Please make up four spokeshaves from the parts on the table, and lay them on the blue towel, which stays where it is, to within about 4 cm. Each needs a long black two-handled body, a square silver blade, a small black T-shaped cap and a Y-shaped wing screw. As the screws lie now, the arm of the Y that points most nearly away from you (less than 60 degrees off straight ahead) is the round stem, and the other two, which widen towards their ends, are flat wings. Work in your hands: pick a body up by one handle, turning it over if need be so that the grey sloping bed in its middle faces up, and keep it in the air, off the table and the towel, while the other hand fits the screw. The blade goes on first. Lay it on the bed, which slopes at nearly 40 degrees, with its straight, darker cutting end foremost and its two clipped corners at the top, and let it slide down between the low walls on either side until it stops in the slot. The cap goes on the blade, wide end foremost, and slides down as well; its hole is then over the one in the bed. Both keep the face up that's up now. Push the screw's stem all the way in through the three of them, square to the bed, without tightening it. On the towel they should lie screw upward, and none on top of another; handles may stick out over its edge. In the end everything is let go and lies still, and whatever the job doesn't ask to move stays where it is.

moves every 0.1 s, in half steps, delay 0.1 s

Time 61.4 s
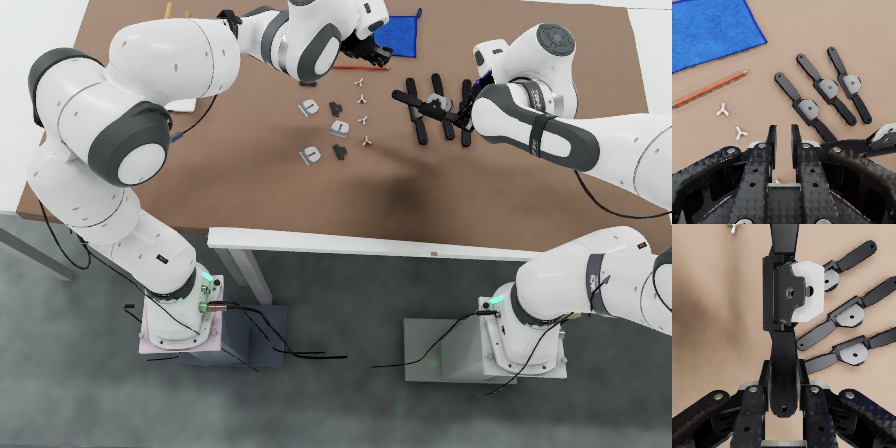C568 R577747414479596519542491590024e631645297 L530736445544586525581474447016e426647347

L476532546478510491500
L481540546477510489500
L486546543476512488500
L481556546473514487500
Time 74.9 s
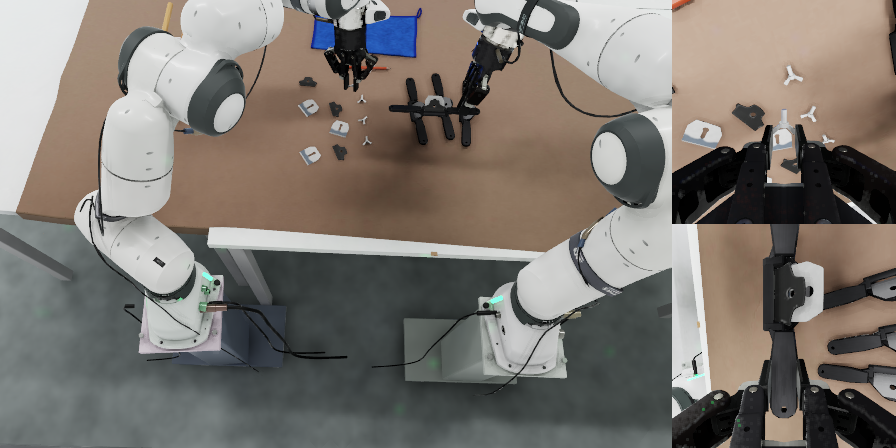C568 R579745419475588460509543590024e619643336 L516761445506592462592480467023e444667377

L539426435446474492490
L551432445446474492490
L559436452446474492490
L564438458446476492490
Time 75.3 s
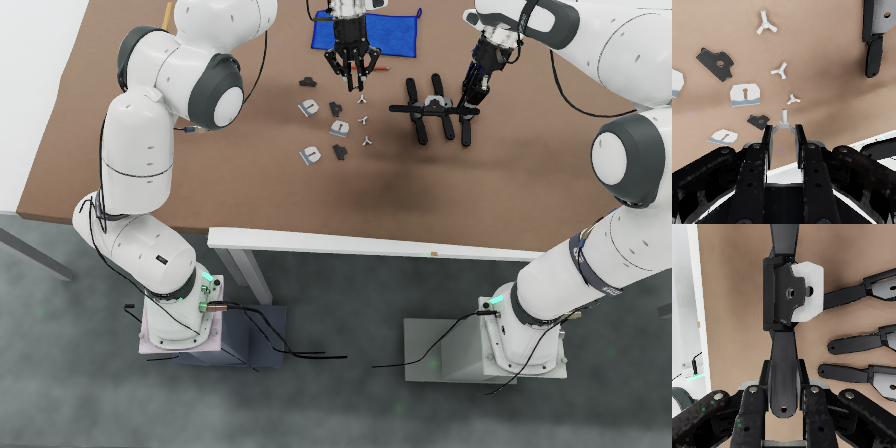C568 R579745419475588460509543590024e619643336 L519752438514582445595473483023e443669380

L569438463446476492490
L570436466445476490490
L573434467445476490490
L571432468445476490490
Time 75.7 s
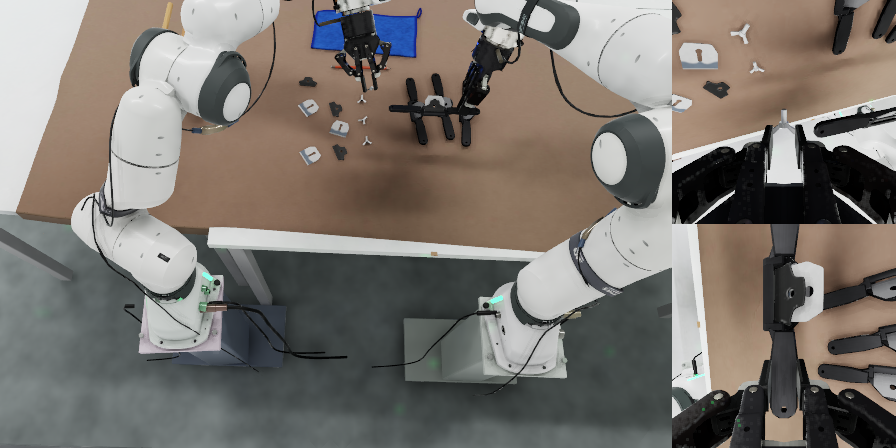C568 R579745419475588460509543590024e619643336 L529744432526563427595468506023e444678387

L571430468445476490490
L571426468445476490490
L571422468445476490490
L570418466446478492490
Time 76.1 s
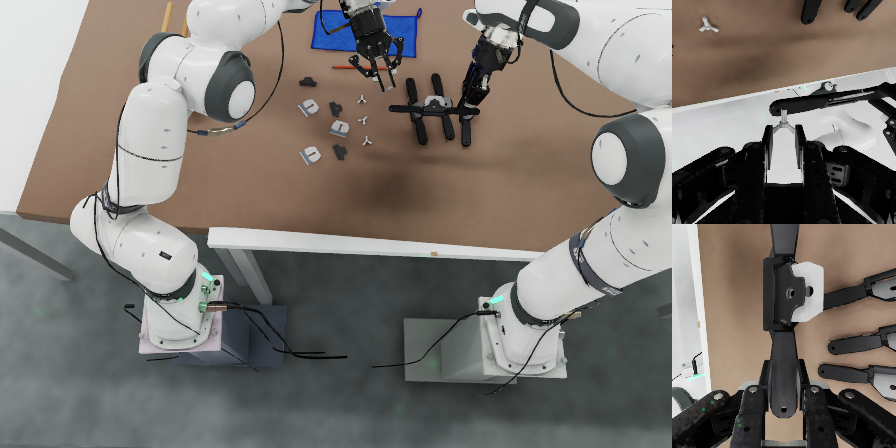C568 R579745419475588460509543590024e619643336 L538738429537546419592469525023e445683391

L572414465446478492490
L578420463448478491490
L584428462448476491490
L565448469460482491490
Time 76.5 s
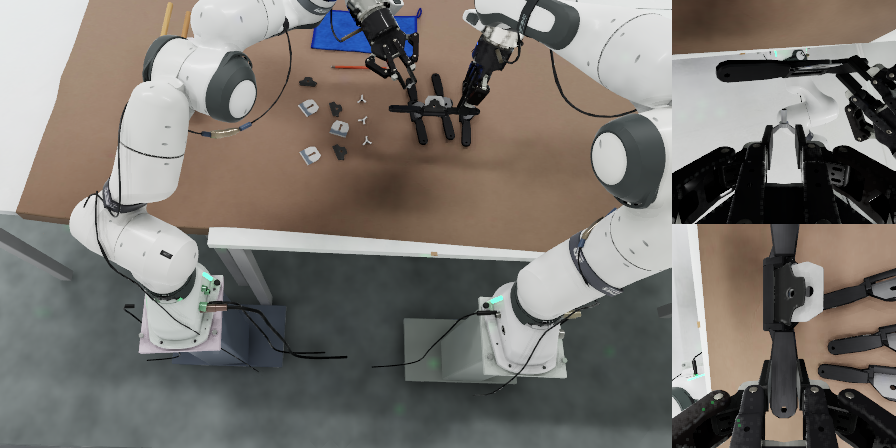C568 R579745419475588460509543590024e619643336 L549730425548525416587475542023e445686393

L558478473470486493490
L549496477477490494490
L547502483481490494490
L539508484486492494490
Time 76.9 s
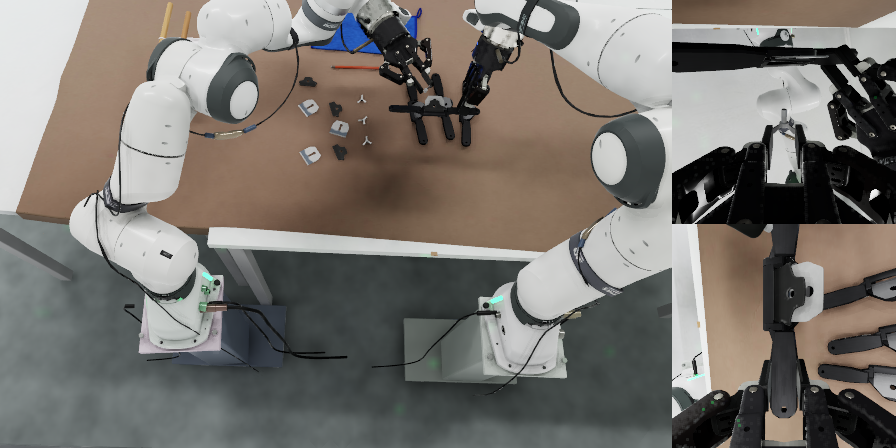C568 R579745419475588460509543590024e619643336 L558730421553513416584480551023e446688393

L534508487488494495490
L526504489491496496490
L524500490493496495490
L523494493495496494490
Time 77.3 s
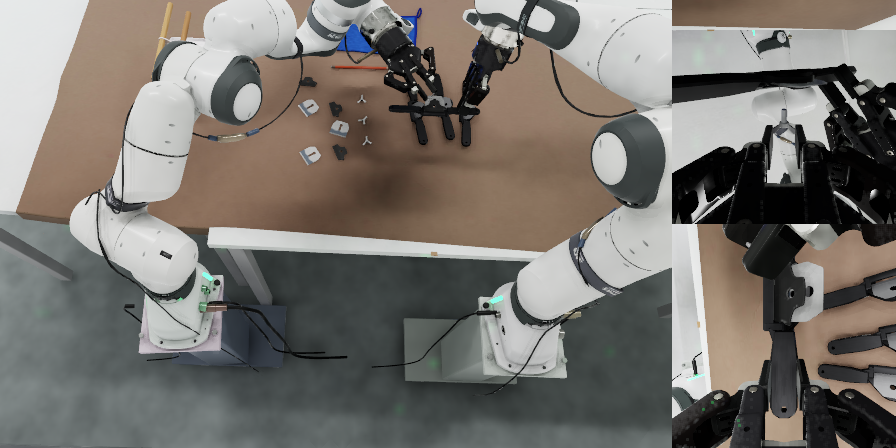C568 R579745419475588460509543590024e619643336 L560734421554511417584482552023e447690394

L521492494496496493490
L521492494496498493490
L521494494496498493490
L521494494496498493490
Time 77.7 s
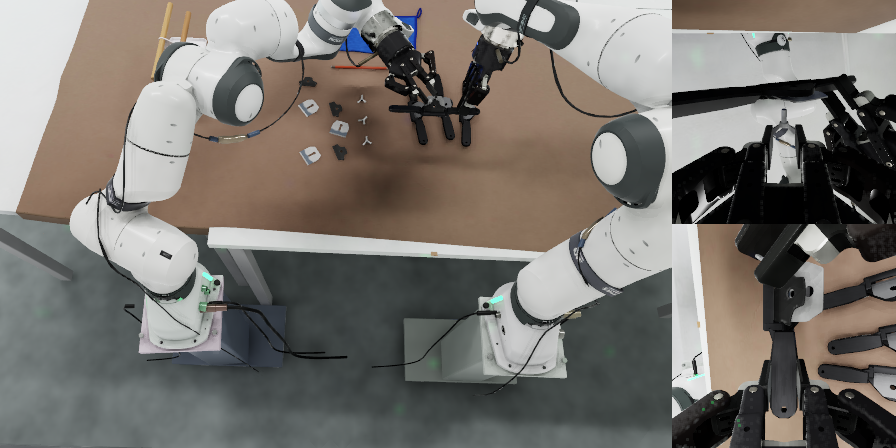C568 R579745419475588460509543590024e619643336 L561737420554511417584483552023e448691394

L521490496498498492490
L519484497498498492490
L517480498497498490490
L516480496498498492490
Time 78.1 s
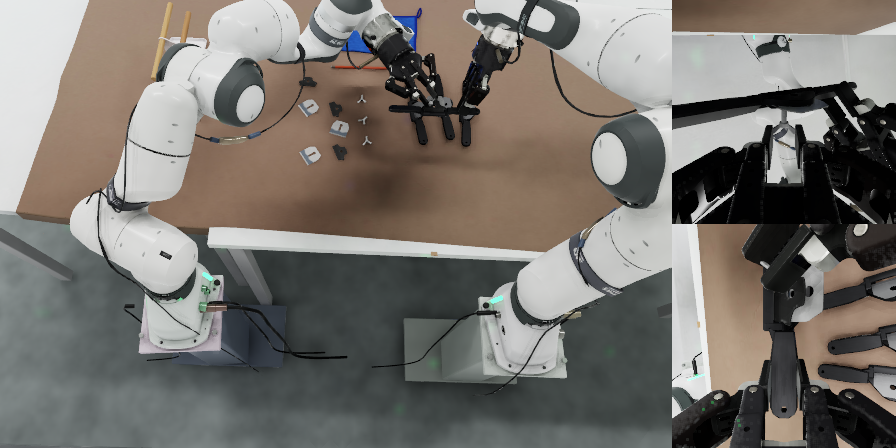C568 R579745419475588460509543590024e619643336 L561738420554510417584484552023e448692394

L516480496498498492490
L516482496498498492490
L512488496499498494490
L506494499
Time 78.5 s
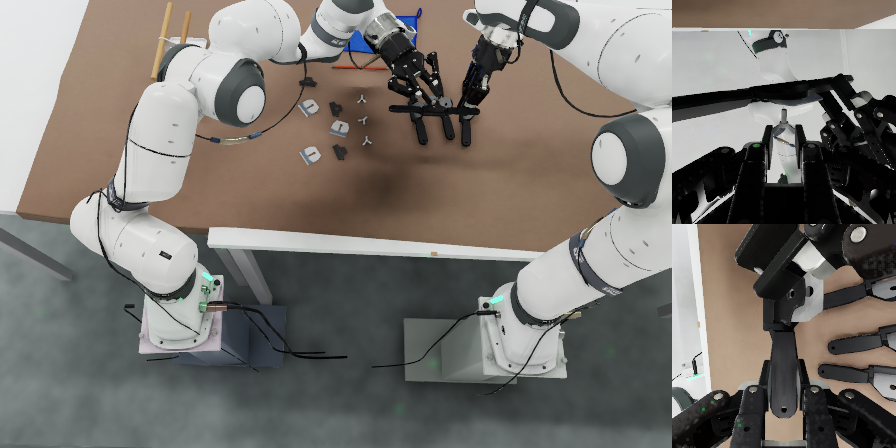C568 R579745419475588460509543590024e619643336 L563736420555508417583481553023e449692394

hold
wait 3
L497504499
L496508500499498498490
L496512500
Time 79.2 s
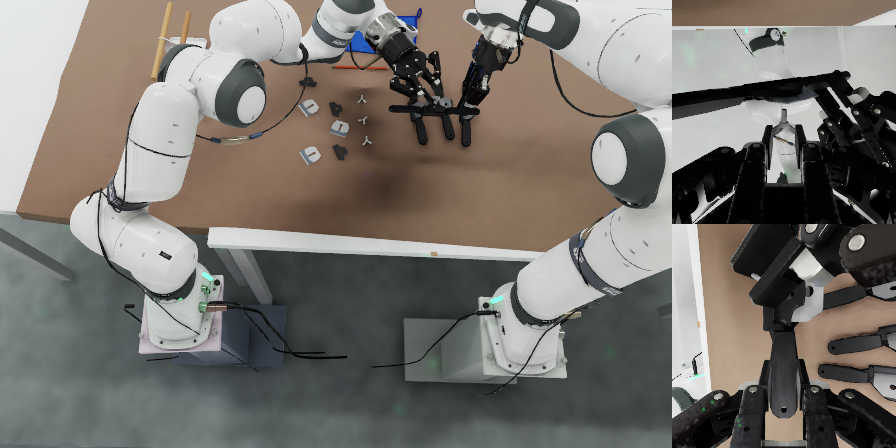C568 R579745419475588460509543590024e619643336 L564736420556508417582481553023e449692394

L496512500
L496512500
L496512500
L496508500
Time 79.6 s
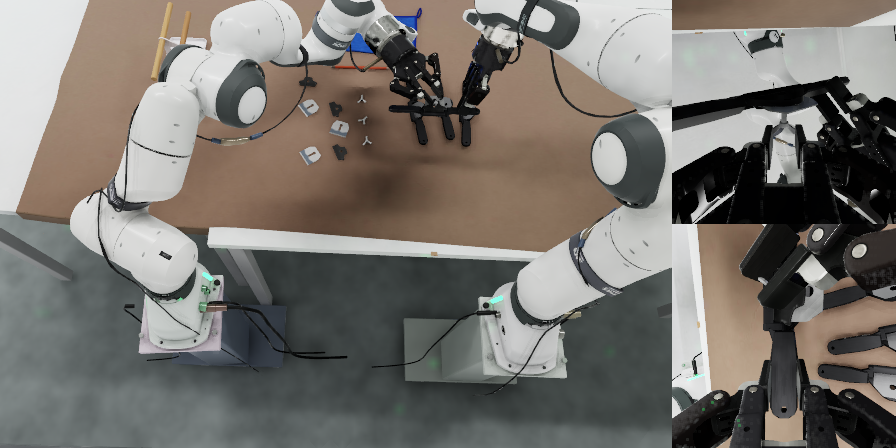C568 R579745419475588460509543590024e619643336 L564738420556507418582480554023e449693394

L496504500
L496502500
L496500500
L496500500
L496500500
L496500500
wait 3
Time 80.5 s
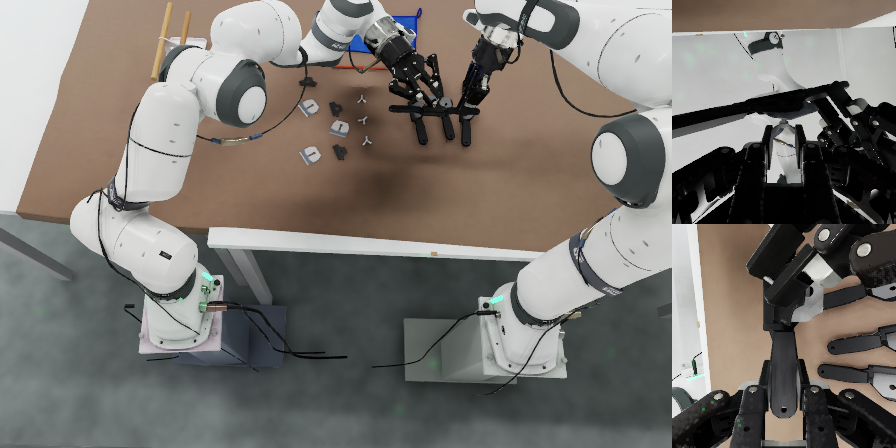C568 R579745419475588460509543590024e619643336 L563738420556507418582480554023e449693395

hold
hold
hold
hold
hold
hold
hold
hold
hold
hold
hold
hold
L500502500
hold
hold
hold
hold
L503502501
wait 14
L503504501
L504506503
L504508503
L504510503
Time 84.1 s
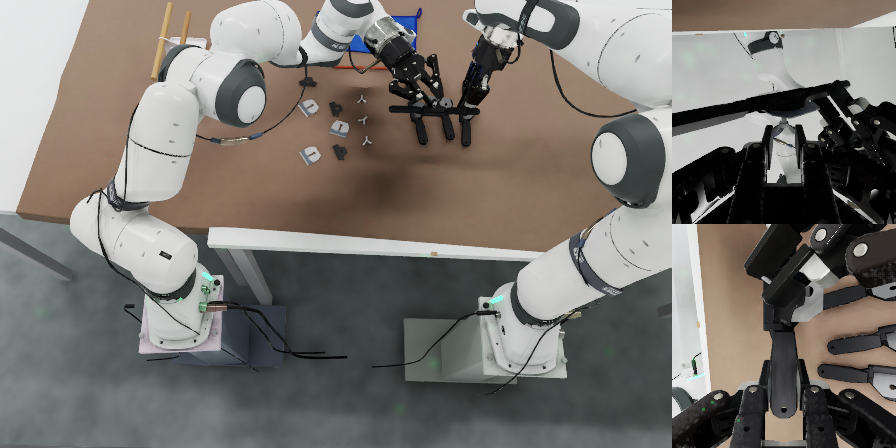C568 R579745419475588460509543590024e619643336 L563739420556507418582480554023e449693395

L502508504
L502506504
L502504504
L502504504
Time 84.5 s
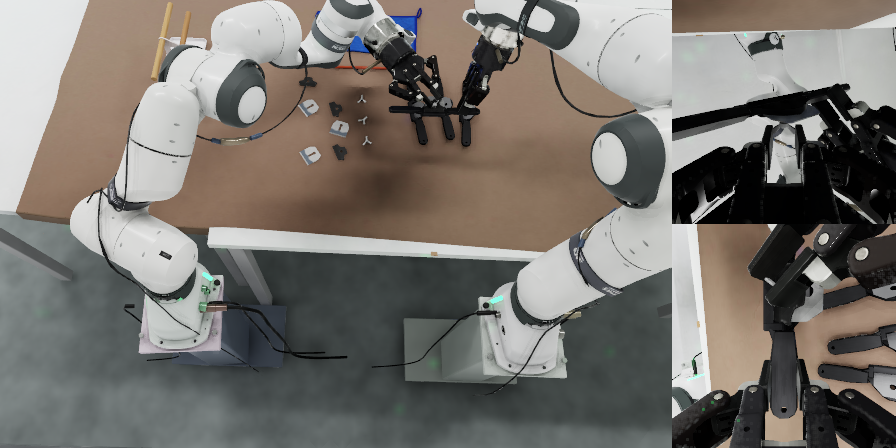C568 R579745419475588460509543590024e619643336 L564739420557507418582481555023e449693395

L502502504
hold
hold
hold
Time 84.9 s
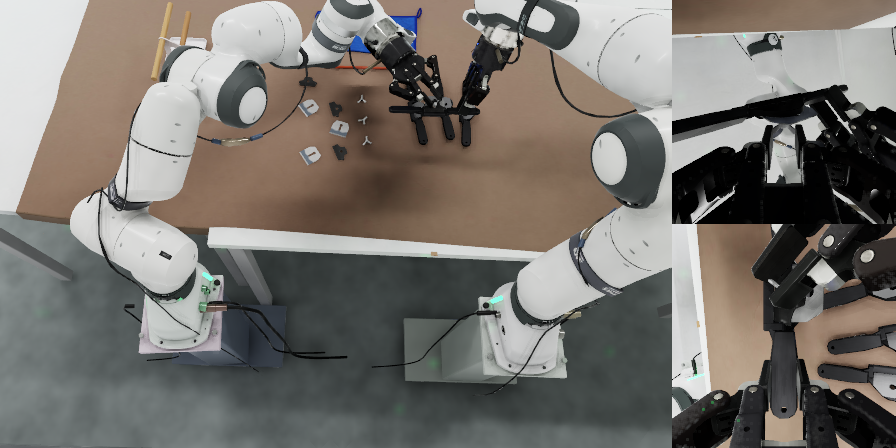C568 R579745419475588460509543590024e619643336 L564740421557507418581480555023e449694395

hold
hold
L498500496
L498500496
L498500496
L498502496
L498502496
L498502496
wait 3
L497500499
L496500497
L497500499
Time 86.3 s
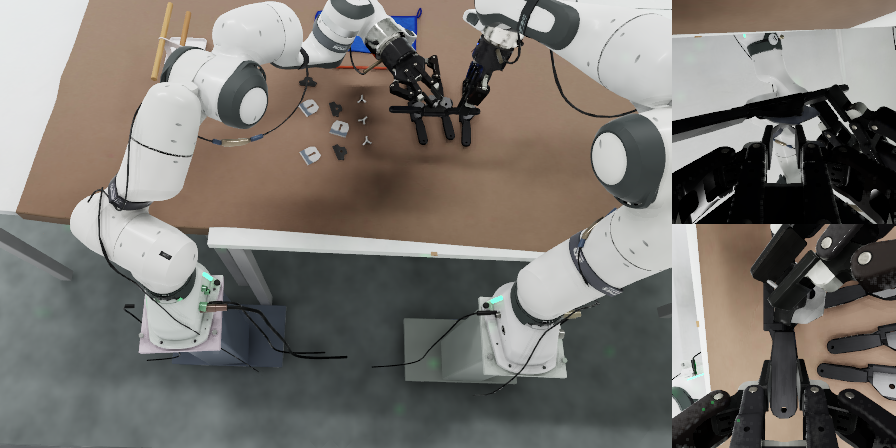C568 R579745419475588460509543590024e619643335 L564740420556507418582480554023e449694395

L497500499
L497500499
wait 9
L497500499
L498502501
L498504501
L498506501
L498508501
L499510503
L499510503
L499510503
L499510503
L499510503
L499508503
L499508503
L503504501
hold
L504498498
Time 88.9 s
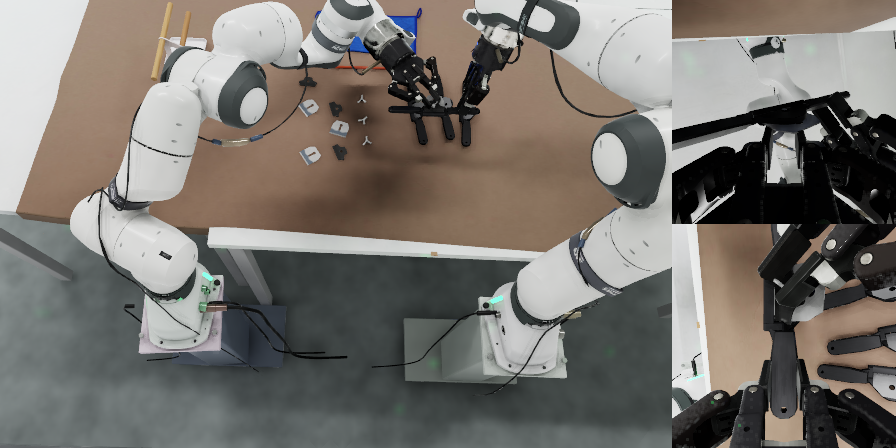C568 R579745419475588460509543590024e619643335 L563741421556508418582481554023e449695395

L504496500
L504496500
L504496500
L504496500
L504496500
L503498501
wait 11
L500500500
L501502502
L501504502
L501506502
L501508502
L499508503
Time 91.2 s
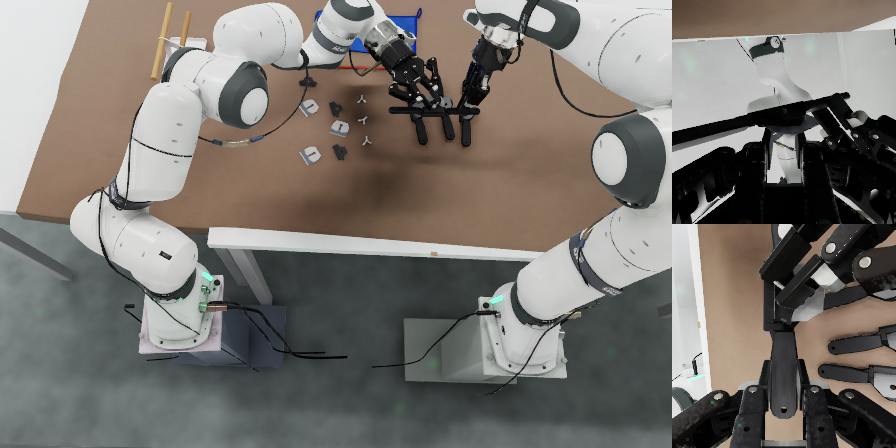C568 R579745419475588460509543590024e619643335 L564742420556507417582480554023e450695395

L499506503
L500504504
L500502504
L500502504
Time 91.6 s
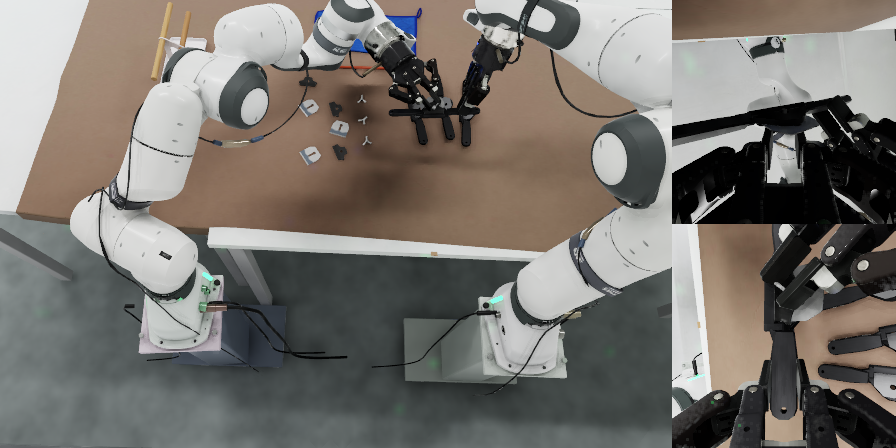C568 R579745419475588460509543590024e619643335 L564742420556507417582480554023e450696395

L500502504
L500502504
L500502504
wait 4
L498500501500500500514
L498500501500500500513
L498500501500500500513
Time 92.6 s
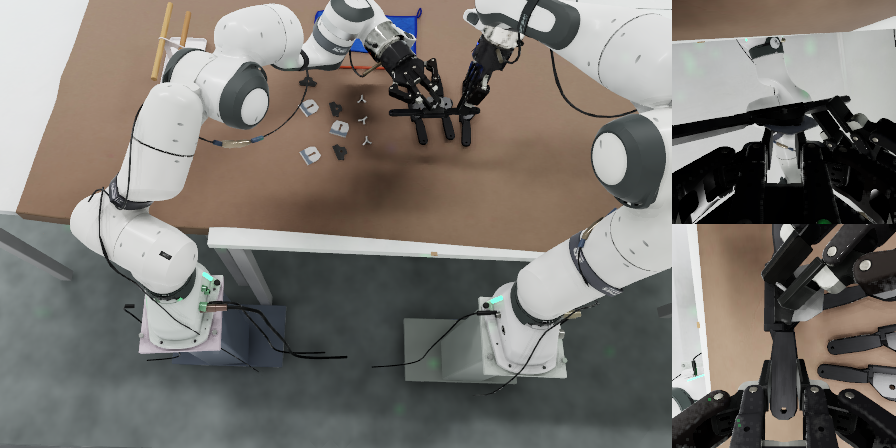C568 R579745419475588460509543590024e619643335 L564743421556507418582480554026e450696396

L498500501500500500507
L499498498
L498496496
L500496496
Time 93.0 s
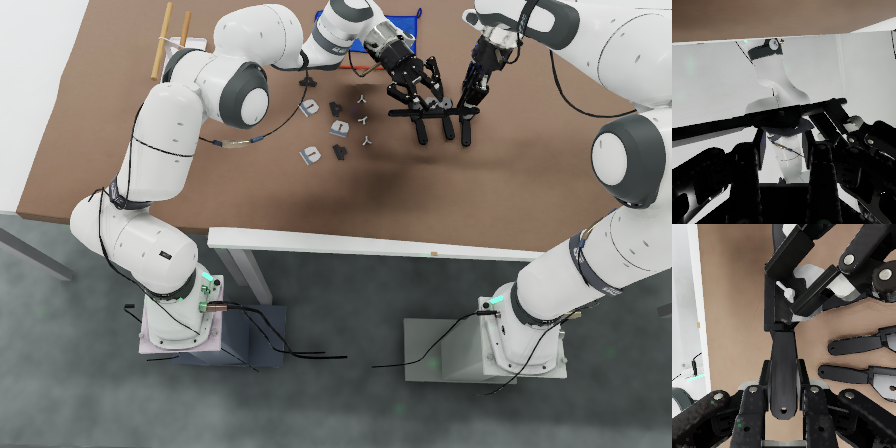C568 R579745419475588460509543590024e619643335 L564743421557507418581480555036e449696396

L500496496
L500496496
L500496496
L499496494
L489480501
L480462506
L461442524511504503521
L442426541522504507521
L420432545533506512520
